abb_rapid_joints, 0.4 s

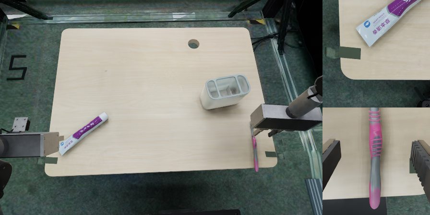R joints 142 -85 -110 -64 23 117 23, 415 -252 77, -9 1 -100, -10 -100 0, 45. L joints -109 -83 106 -134 -9 133 -22, 395 406 209, 30 1 -95, -1 -100 -1, 92. Camera 246 129 807, 35 -6 -93, -5 -100 4
T_ROB_R: MoveAbsJ [142.3,-84.6,-110.3,-64.1,22.8,117.0,23.0], vmax, fine, tool0;
T_ROB_R: g_MoveTo 44.6;
T_ROB_L: MoveAbsJ [-109.5,-83.1,106.4,-133.7,-9.1,133.4,-21.8], vmax, fine, tool0;
T_ROB_L: g_MoveTo 92.0;

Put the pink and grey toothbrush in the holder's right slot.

T_ROB_R: MoveAbsJ [141.8,-84.8,-110.7,-61.5,22.7,114.2,22.0], vmax, fine, tool0;
T_ROB_R: g_MoveTo 37.8;
T_ROB_L: MoveAbsJ [-109.7,-82.9,106.2,-133.6,-9.3,133.4,-21.7], vmax, fine, tool0;
